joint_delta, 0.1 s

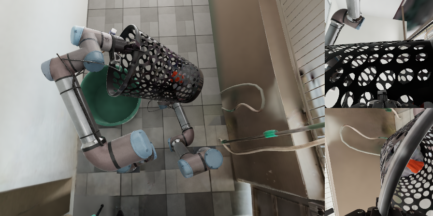R joints 110 -93 -68 -119 40 27, -552 -116 927, -16 76 -63, -11 -65 -76, 8. L joints -73 66 -58 -112 94 -22, -535 -8 404, 20 14 97, 7 99 -16, 0. Camera -41 -32 1731, -25 1 -97, 4 100 0

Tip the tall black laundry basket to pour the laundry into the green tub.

R634484451378435661492 L496491516516490502501
